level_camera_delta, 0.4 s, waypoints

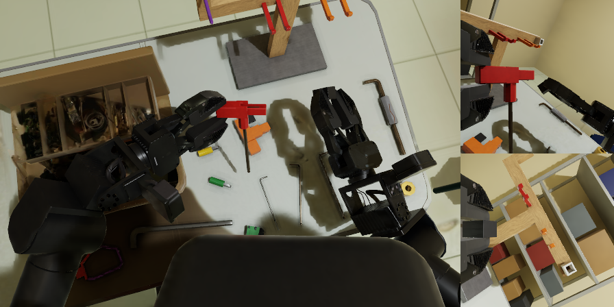R 191 635 269, -32 -2 95, 83 47 29, 22. L -18 593 221, 77 28 58, 7 86 -51, 24. Camera 780, 0 97 23, 100 0 0

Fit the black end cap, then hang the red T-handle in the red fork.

R491487487504493506478 L504503494495503490476
